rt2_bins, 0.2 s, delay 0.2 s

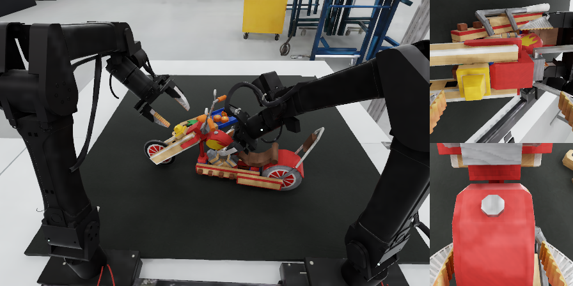R 302 -7 133, 12 74 -67, 98 -17 -1, 62. L 329 137 214, -11 -70 -71, -15 -69 70, 90. Camera -195 -3 566, 75 4 -66, 4 -100 -1

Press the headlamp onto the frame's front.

0 128 126 138 115 130 127 81 130 136 131 129 118 131 0
